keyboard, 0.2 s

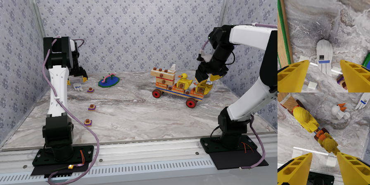R 310 342 707, -10 93 36, 96 0 28, 59. L -382 467 942, -11 97 23, 90 0 43, 75. Camera 510, 0 50 87, 100 0 0

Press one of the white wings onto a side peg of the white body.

L> a1 f13 w3
